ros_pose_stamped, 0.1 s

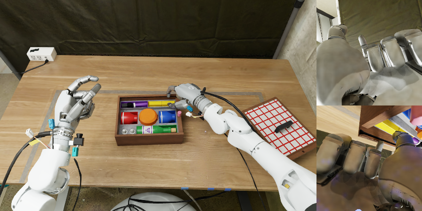R 650 -65 84, 24 46 -86, -96 -3 -29, 24, tips -63 -147 226, -59 -180 227, -31 -147 129, -10 -149 125, 9 -156 118. L 463 156 402, 41 -87 29, 90 34 -26, 31, tips -53 144 218, -50 184 219, -20 149 122, 1 151 118, 20 157 110. Camera 26 -13 889, 59 0 -80, -1 -100 0
right_pose: {position: {x: 0.6499, y: -0.0648, z: 0.0839}, orientation: {x: -0.715, y: 0.645, z: 0.064, w: 0.260}}
right_gripper: {position: 0.0244}
right_thumb: {thumb_x: -0.0627, thumb_y: -0.1474, thumb_z: 0.2264}
right_index: {index_x: -0.0588, index_y: -0.1804, index_z: 0.2270}
right_middle: {middle_x: -0.0309, middle_y: -0.1468, middle_z: 0.1294}
right_ring: {ring_x: -0.0100, ring_y: -0.1487, ring_z: 0.1254}
right_little: {little_x: 0.0092, little_y: -0.1556, little_z: 0.1176}
left_pose: {position: {x: 0.4631, y: 0.1561, z: 0.4017}, orientation: {x: 0.248, y: 0.544, z: -0.519, w: 0.611}}
left_gripper: {position: 0.0311}
left_thumb: {thumb_x: -0.0527, thumb_y: 0.1438, thumb_z: 0.2181}
left_index: {index_x: -0.0503, index_y: 0.1845, index_z: 0.2193}
left_middle: {middle_x: -0.0199, middle_y: 0.1494, middle_z: 0.1219}
left_ring: {ring_x: 0.0009, ring_y: 0.1513, ring_z: 0.1181}
left_little: {little_x: 0.0203, little_y: 0.1568, little_z: 0.1096}

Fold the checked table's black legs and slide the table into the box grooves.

right_pose: {position: {x: 0.6499, y: -0.0672, z: 0.0983}, orientation: {x: -0.715, y: 0.646, z: 0.064, w: 0.260}}
right_gripper: {position: 0.0274}
right_thumb: {thumb_x: -0.0626, thumb_y: -0.1476, thumb_z: 0.2263}
right_index: {index_x: -0.0587, index_y: -0.1802, index_z: 0.2269}
right_middle: {middle_x: -0.0308, middle_y: -0.1467, middle_z: 0.1295}
right_little: {little_x: 0.0092, little_y: -0.1557, little_z: 0.1175}
left_pose: {position: {x: 0.4631, y: 0.1559, z: 0.4017}, orientation: {x: 0.248, y: 0.544, z: -0.519, w: 0.611}}
left_gripper: {position: 0.0340}
left_thumb: {thumb_x: -0.0523, thumb_y: 0.1447, thumb_z: 0.2178}
left_index: {index_x: -0.0500, index_y: 0.1837, index_z: 0.2191}
left_middle: {middle_x: -0.0200, middle_y: 0.1495, middle_z: 0.1218}
